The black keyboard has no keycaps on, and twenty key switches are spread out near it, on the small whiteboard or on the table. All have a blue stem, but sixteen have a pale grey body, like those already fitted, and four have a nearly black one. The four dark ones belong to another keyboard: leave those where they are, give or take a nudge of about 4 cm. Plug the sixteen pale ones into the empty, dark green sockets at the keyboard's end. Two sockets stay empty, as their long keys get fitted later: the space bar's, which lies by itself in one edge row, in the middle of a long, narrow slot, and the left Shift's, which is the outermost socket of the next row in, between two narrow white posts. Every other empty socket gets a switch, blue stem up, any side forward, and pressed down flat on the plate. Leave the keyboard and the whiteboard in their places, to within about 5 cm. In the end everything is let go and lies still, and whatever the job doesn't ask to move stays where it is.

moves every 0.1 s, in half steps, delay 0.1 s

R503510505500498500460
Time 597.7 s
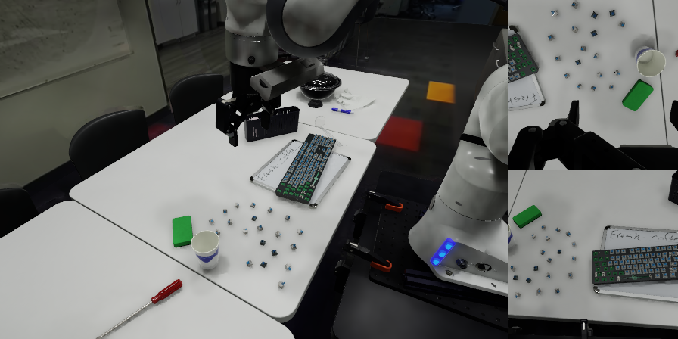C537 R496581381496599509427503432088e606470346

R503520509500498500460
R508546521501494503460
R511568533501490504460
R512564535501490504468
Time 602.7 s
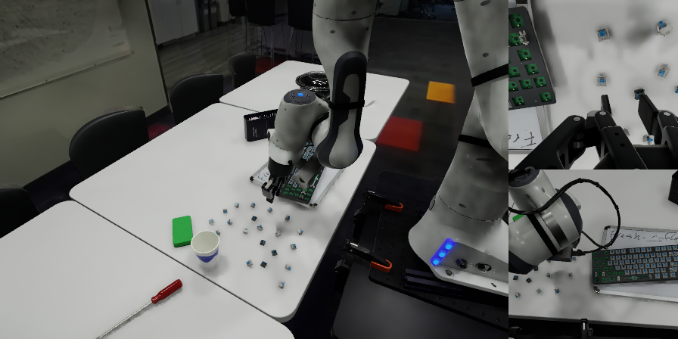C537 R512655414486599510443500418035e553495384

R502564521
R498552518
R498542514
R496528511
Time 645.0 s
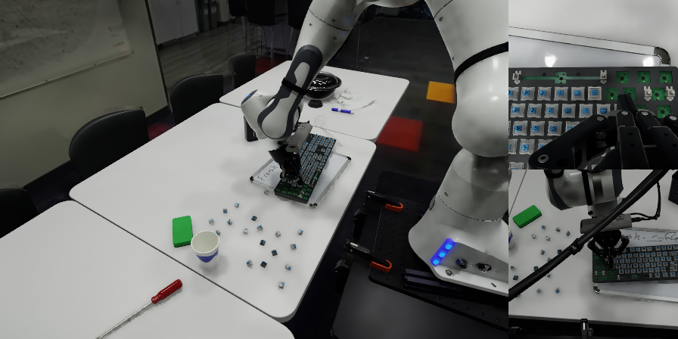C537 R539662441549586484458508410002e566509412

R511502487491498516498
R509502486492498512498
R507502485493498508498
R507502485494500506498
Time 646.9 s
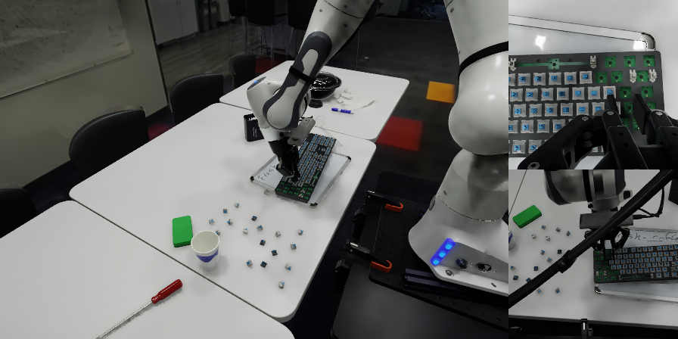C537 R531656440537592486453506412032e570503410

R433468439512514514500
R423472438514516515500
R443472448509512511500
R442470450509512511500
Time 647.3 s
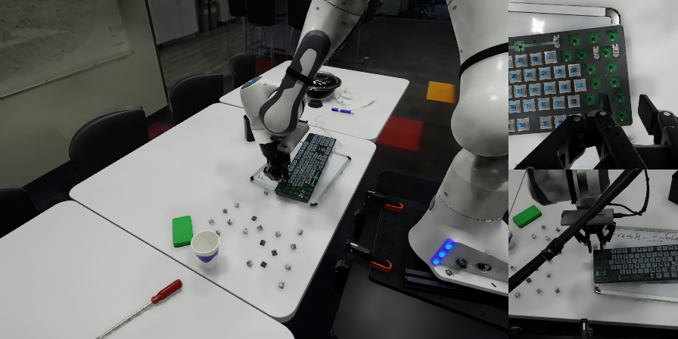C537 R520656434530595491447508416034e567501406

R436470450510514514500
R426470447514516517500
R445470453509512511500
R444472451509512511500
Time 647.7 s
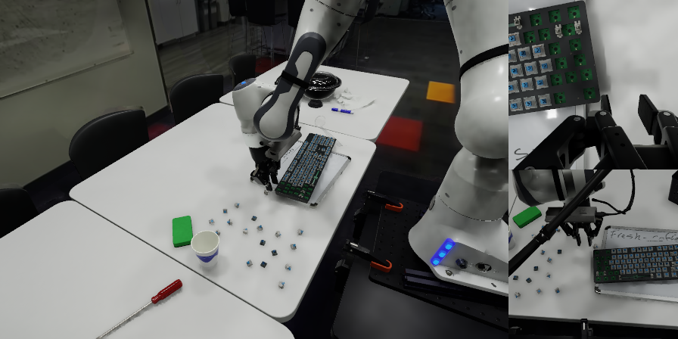C537 R510656428522597494441509420034e564501403

R440472452511514512500
R430472451512516514500
R450474459511512512500
R447476460511510512500
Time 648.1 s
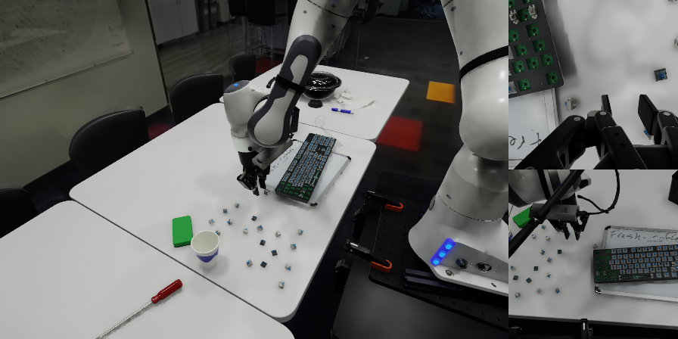C537 R499655422515599497435508424034e560500400

R442478463513512512500
R431478459514514515500
R449480467512510510500
R445488468512510510500
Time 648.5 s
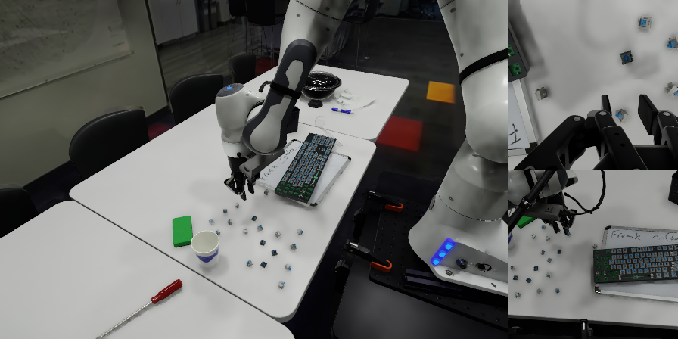C537 R490654416509600501429507429034e556501396

R436496469513510512500
R424502470514512515500
R437504474511508512500
R434514471510510514500
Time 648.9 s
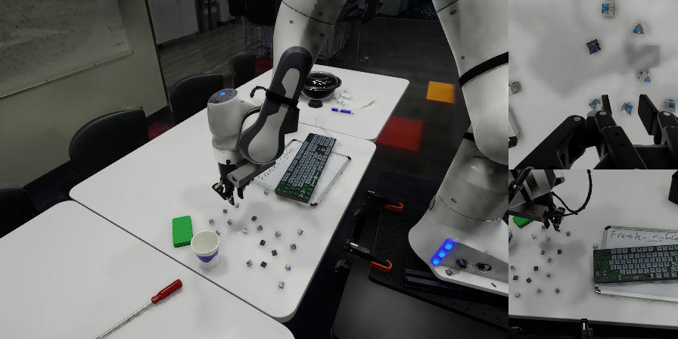C537 R481655411502600505425505434034e551502391

R429522473512512516500
R436524478512510514500
R438530476510510514500
R443528480509508511500
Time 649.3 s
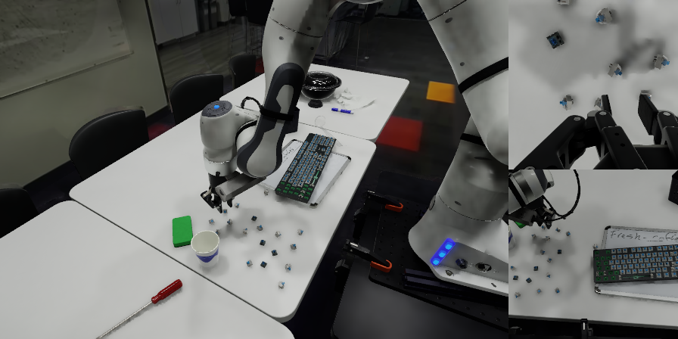C537 R473660407496599510421502439034e545506387

R450524484507508511500
R459522491508506509500
R466520496506504506500
R473514498505502506500
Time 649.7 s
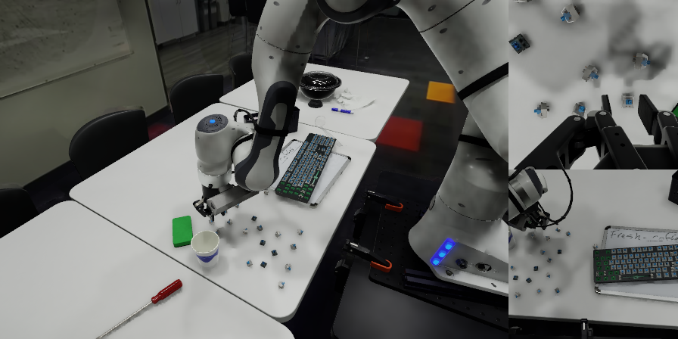C537 R468665405492599512418501443034e540511383

R479512500
R485508502
R489508503
R489508501
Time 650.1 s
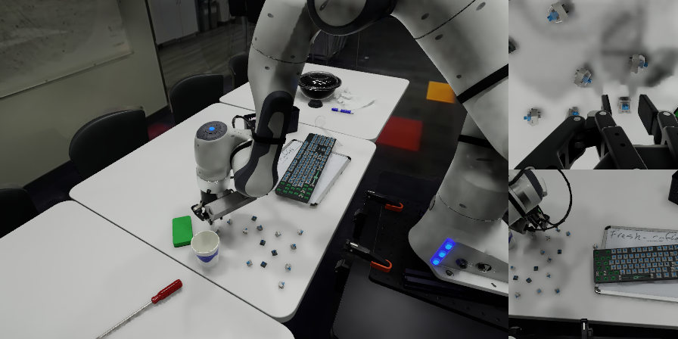C537 R467668405491599513418500443034e537514383

R488508498
R488504498
R488500498
R488496498
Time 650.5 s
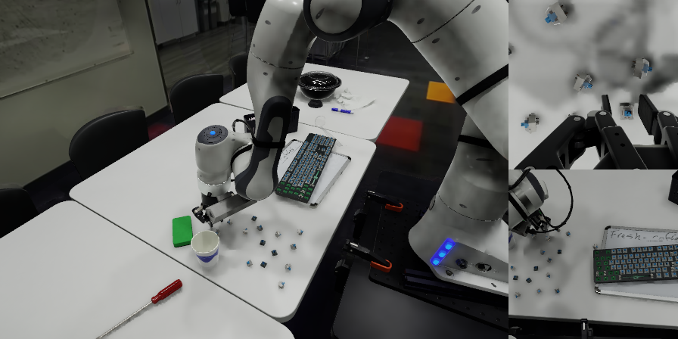C537 R467670405491599513418500443034e536516383

R490492499
R490490499
R490488499
R490488499
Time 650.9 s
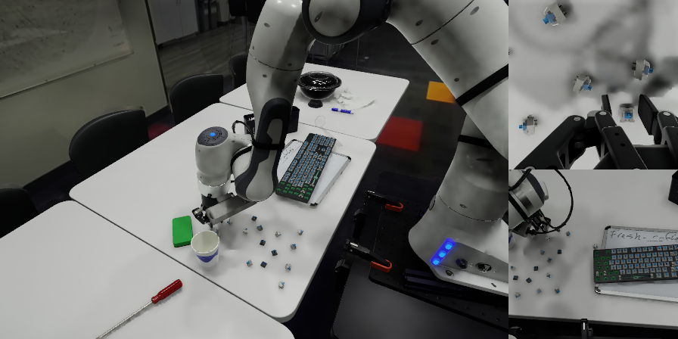C537 R466671405491599513418500443034e536517382

R492488500
R496490499
R500492500
R502494501
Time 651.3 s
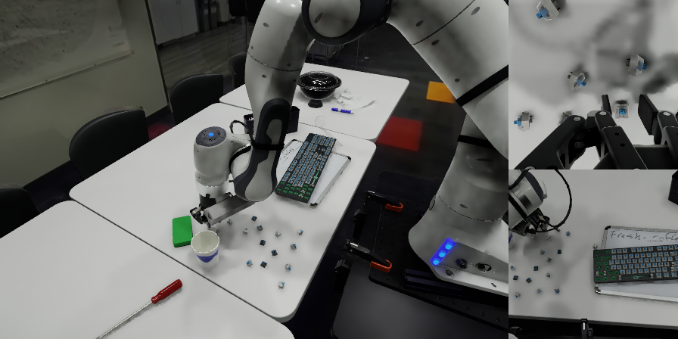C537 R465670404490599514418500443034e536516382

R504494501
R504494501
R504496499
R504496499
R505498497
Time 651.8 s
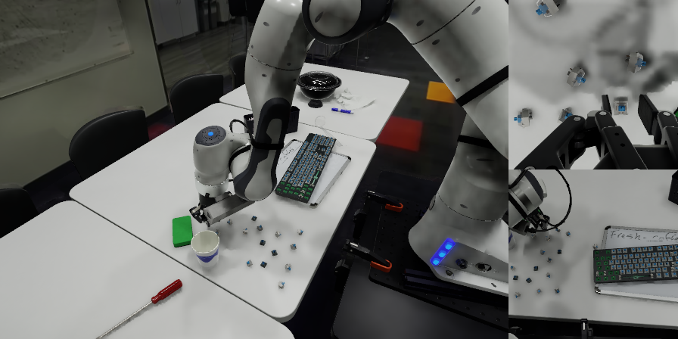C537 R464670405490598514418500443034e536516382

R505500497
R507500498
R507500498
R505498497
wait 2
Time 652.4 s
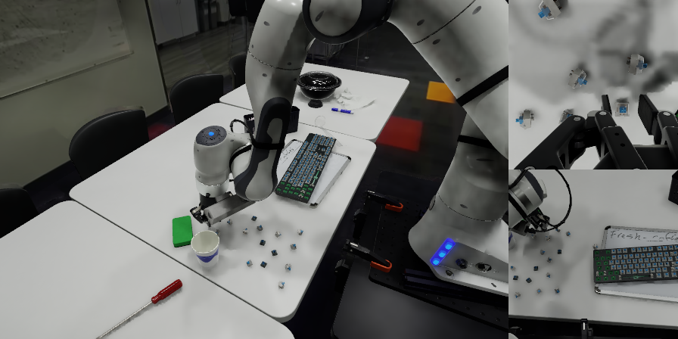C537 R465670405490599514418500443034e536516382

hold
hold
hold
hold
R498502499501500498472
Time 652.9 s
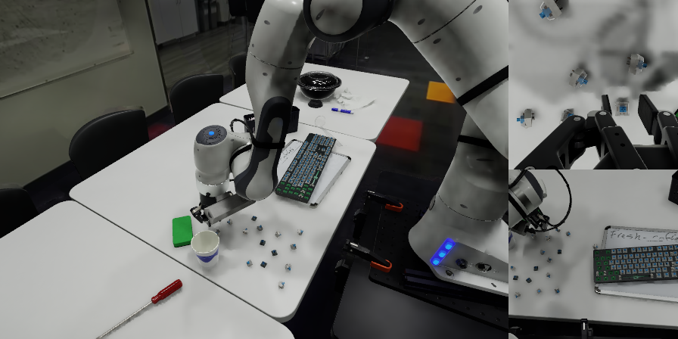C537 R465669404490599514418500443034e536516382

R497504501501500498472
R497504501501500498475
R496504501500500500485
R496502501500500500494
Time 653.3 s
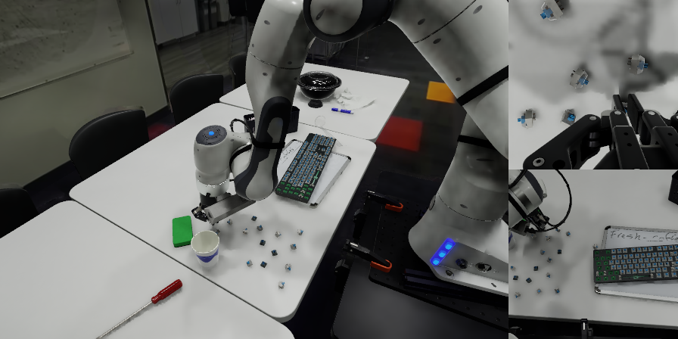C537 R465669405490599514418500443007e536516382

R496502501
R496502501
R496502501
R496502501
R496502501
R496502501
R496502501
R496502501
R496502499
R496504499
R498504499
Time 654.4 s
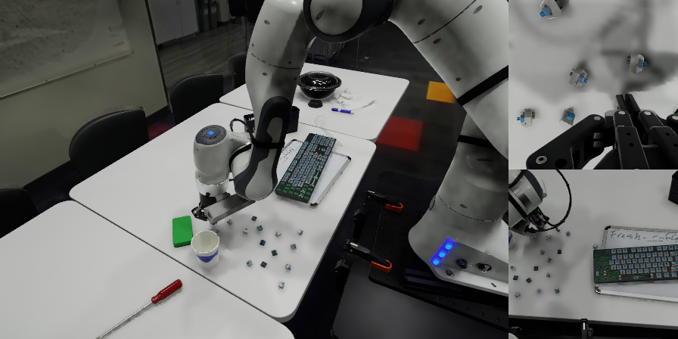C537 R465669405490599514418500443007e536516382

R498504499
R500504500
R500504500
R500504500
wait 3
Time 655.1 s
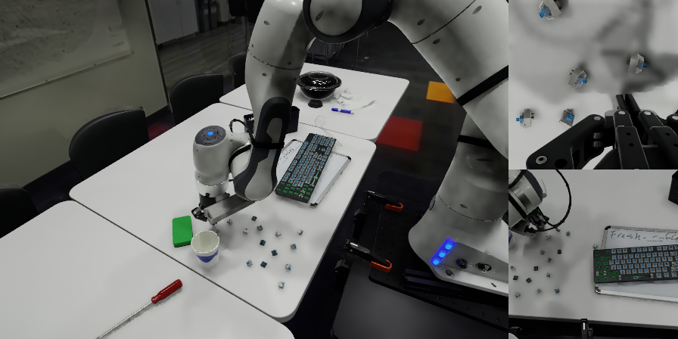C537 R465670405491599514418500443007e536516382

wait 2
R500500500500500500494
R500500500500500500494
R500500500500500500495
hold
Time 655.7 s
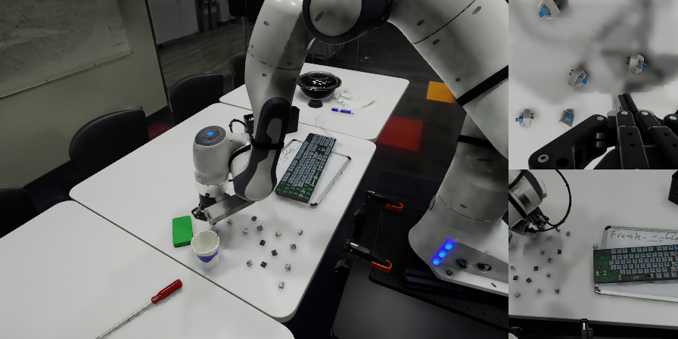C537 R465670405491599514418500443002e536515382

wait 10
R500458500
R500418500
R511394504498506499498
R531382508494510498498
R568406517488520498498
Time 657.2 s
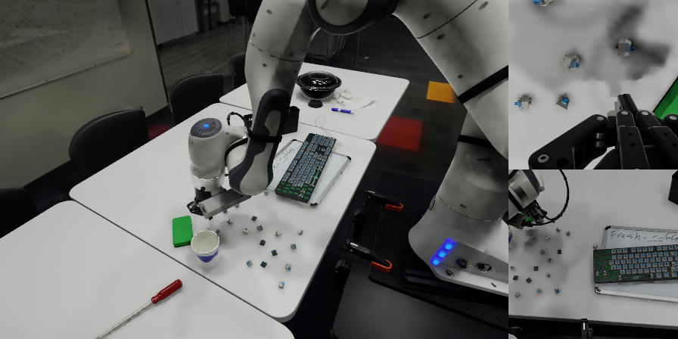C537 R462660406490598514416499445002e540511382

R597436526484530499498
R599462525484528499498
R604478524484528499498
R600482523484526499498
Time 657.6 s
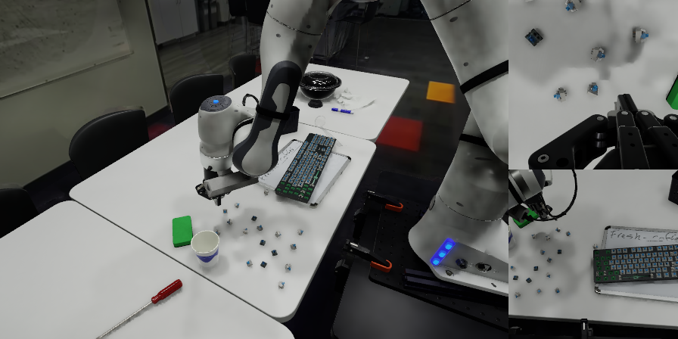C537 R473654411492599509409497459002e547503386

R602482524483528501498
R579480516489520503498
R580480519489522503498
R584480518489524503498
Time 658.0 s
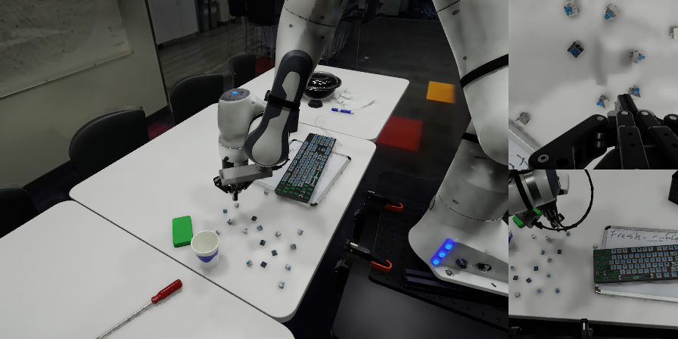C537 R485655416495600503404496472002e553500392

R591480523487528502498
R576480518489520503498
R578478520489522503498
R581478521489524503498
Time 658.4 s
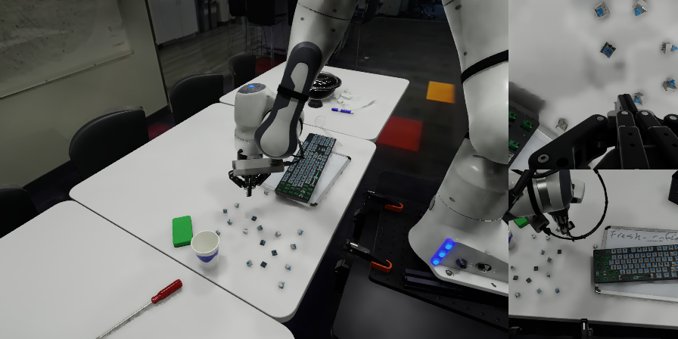C537 R495655421495600498401495485002e559498397

R591480524487528502498
R576480520491520501498
R579480521492522500498
R581480521490524499498
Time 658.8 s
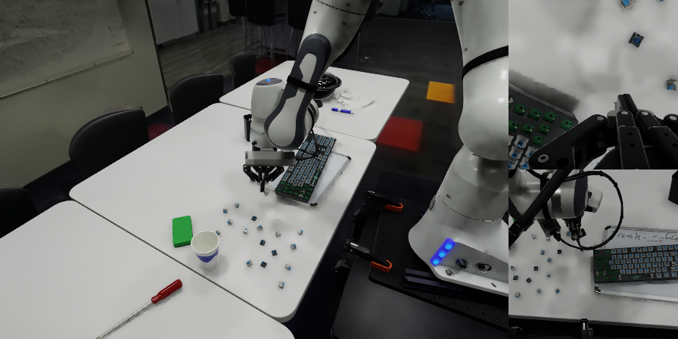C537 R506655426495600493400495499002e566497401

R591480523489528496498
R576480518490520497498
R582480520491522495498
R584480520489524494498
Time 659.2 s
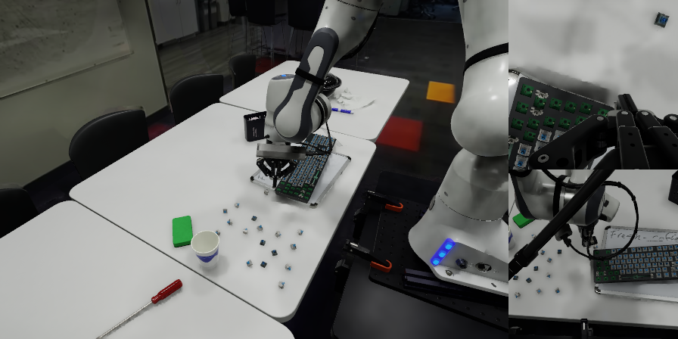C537 R516655431495599489401496512002e572495404

R593480523487526494498
R576480518489520494498
R578486518489522494498
R575490515489524494498
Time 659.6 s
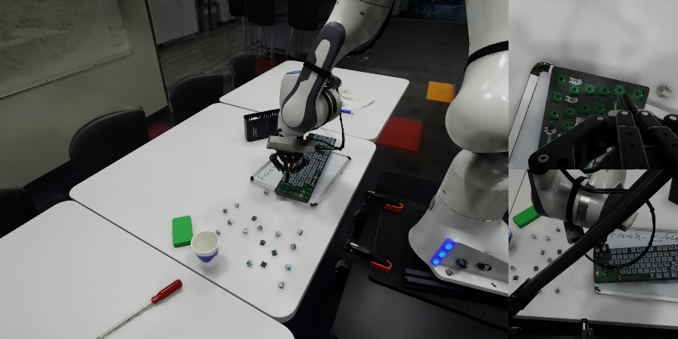C537 R527654436496599484403500525002e578495407

R571492514490524493498
R563496512492520493498
R555500511492516493498
R546502508493514496498
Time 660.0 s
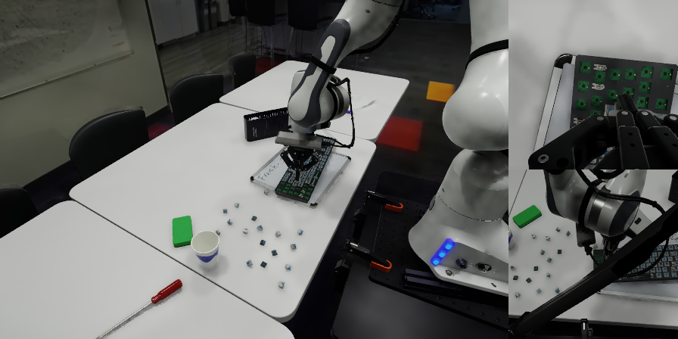C537 R536655439497598480407504536002e582495408

R539504508495512496498
R527502507497508497498
R523506505497506497498
R520510504497506497498
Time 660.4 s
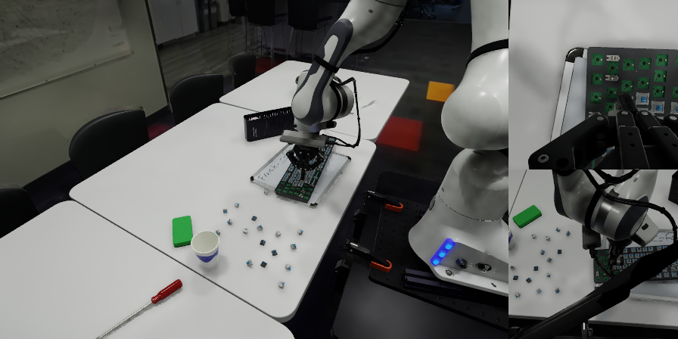C537 R539656440497598478409506540002e583495409

R520512504497506497498
R519512506497506497498
R515512507
R513512506
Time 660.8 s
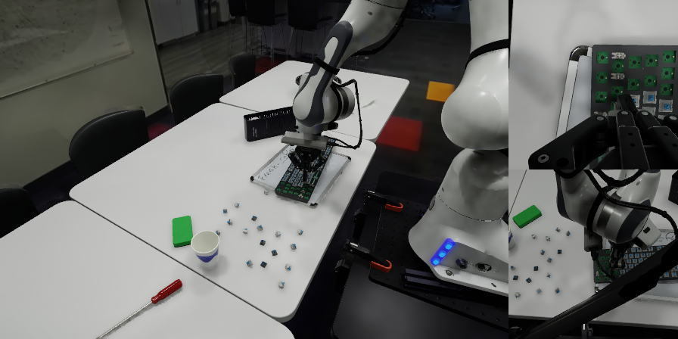C537 R541658440497597477409507542002e583496410

R509508505
R509504505
R507502504
R509500505
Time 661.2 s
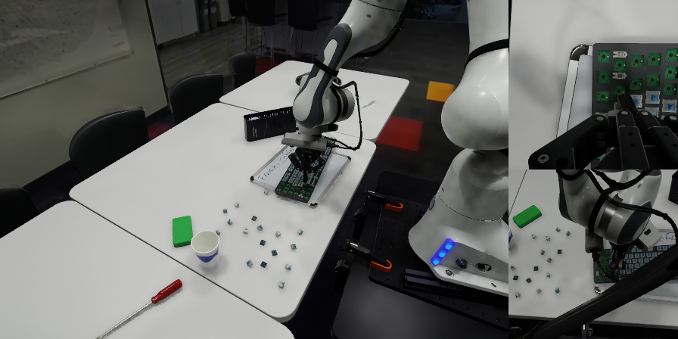C537 R541659440497597477410507542002e583497411

R508498502
R506498502
hold
hold
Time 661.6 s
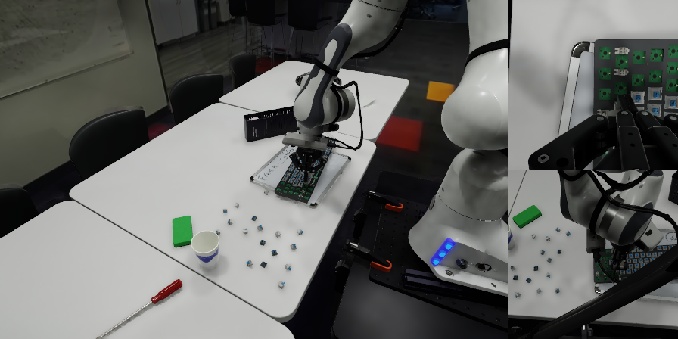C537 R542659441497597477410508543002e583497411

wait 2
R500502500
R501504503
R501506503
R501508503
R499512502
R500514500
R500514500
R499514502
R497514501
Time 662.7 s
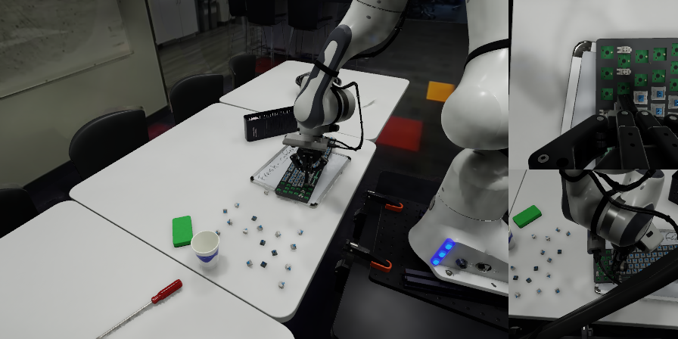C537 R543660441498597476410508543002e583498412

R497514503
R497512503
R497512503
R497510503
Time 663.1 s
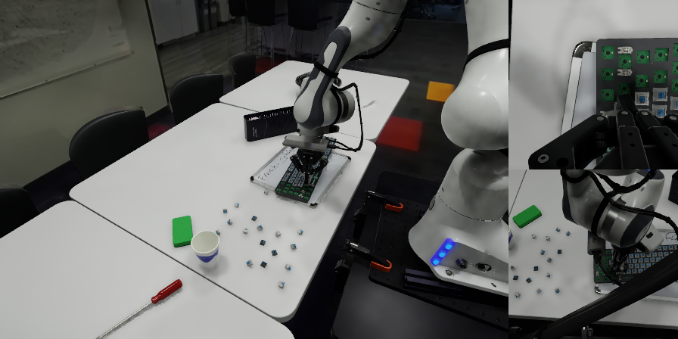C537 R543661440498597476410509543002e583499413

R497510503
R497508503
R497508503
R497506503
R497506503
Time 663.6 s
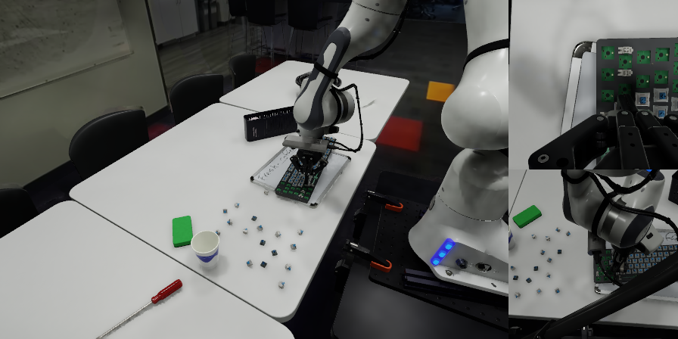C537 R542662440498597476410509544002e583499413

R499504504
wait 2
R494502498
R490502497
R489502496
